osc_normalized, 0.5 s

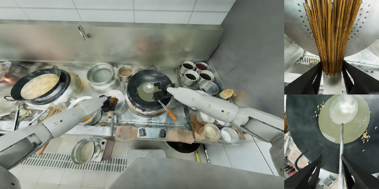R 552 -59 186, 27 31 -91, 41 -89 -18, 53. L 490 349 51, 5 0 -100, 14 -99 1, 48. Base. Camera 160 61 846, 54 0 -84, 0 -100 0

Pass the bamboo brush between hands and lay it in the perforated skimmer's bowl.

[0.112, 0.018, -0.100, -0.205, -0.034, 0.031, -0.16, 0.023, 0.043, -0.110, 0.017, -0.011, 0.008, 0.91, 0.000, 0.000, 0.000]
